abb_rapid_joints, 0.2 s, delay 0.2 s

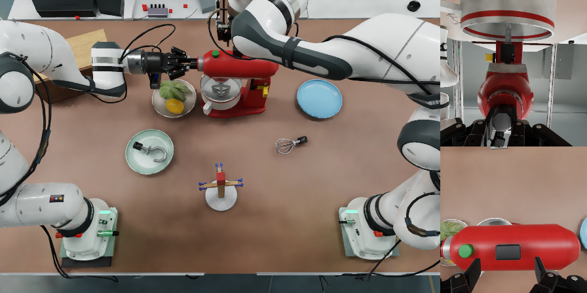R joints 53 18 -6 -83 -9 110 52, 501 -38 390, 26 -1 -97, -4 -100 0, 72. L joints 3 25 -21 -121 -95 106 -36, 520 121 270, -2 -100 -2, 100 -2 -1, 25. Camera -106 22 1058, 36 1 -93, 0 -100 -1
T_ROB_R: MoveAbsJ [52.8,17.6,-6.0,-83.3,-9.4,110.3,52.5], vmax, fine, tool0;
T_ROB_R: g_MoveTo 72.0;
T_ROB_L: MoveAbsJ [3.3,25.2,-21.0,-120.8,-95.3,106.3,-35.9], vmax, fine, tool0;
T_ROB_L: g_MoveTo 24.8;

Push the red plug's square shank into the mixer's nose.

T_ROB_R: MoveAbsJ [52.5,18.4,-6.2,-85.3,-9.4,113.3,52.5], vmax, fine, tool0;
T_ROB_L: MoveAbsJ [2.6,26.2,-21.5,-119.8,-95.8,106.8,-35.4], vmax, fine, tool0;
T_ROB_L: g_MoveTo 0.0;
